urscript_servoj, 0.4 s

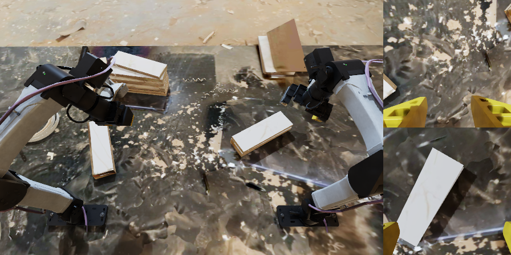R joints 8 87 89 -78 5 38, 307 -371 218, 24 -4 -97, -50 -86 -9, 94. L joints -33 84 95 -83 14 -24, 221 207 272, 13 -38 -92, -22 -91 34, 40. Camera -155 -11 859, 52 1 -85, 1 -100 -1
servoj([0.1379, 1.5268, 1.5492, -1.3547, 0.0801, 0.6646]) # right
rq_move(0) # right
servoj([-0.5785, 1.4585, 1.6667, -1.4547, 0.2469, -0.4205]) # left
rq_move(147) # left

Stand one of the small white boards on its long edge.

servoj([0.2006, 1.6079, 1.5176, -1.3387, 0.0898, 0.8971]) # right
servoj([-0.7181, 1.5459, 1.6867, -1.3593, 0.3466, -0.5535]) # left
rq_move(148) # left
